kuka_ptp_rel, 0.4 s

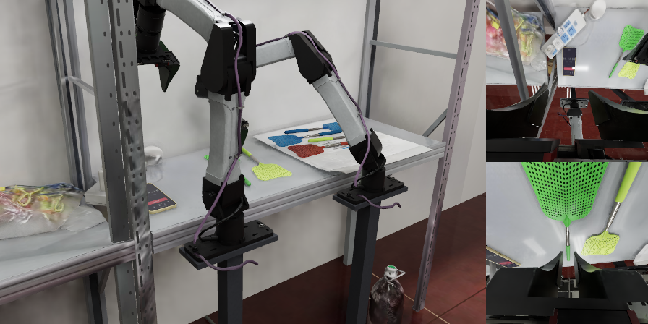R joints 30 126 107 -70 1 46, 337 -9 62, 1 -2 -100, -27 -96 1, 23. L joints 12 86 110 -86 5 10, 279 281 303, 47 2 -88, 1 -100 -2, 87. Camera -787 749 580, 76 -53 -38, -57 -82 0

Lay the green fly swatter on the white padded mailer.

R: PTP_REL {A1 0.01, A2 0.17, A3 -0.94, A4 1.14, A5 0.14, A6 0.41}
R: GRIP(23.8)
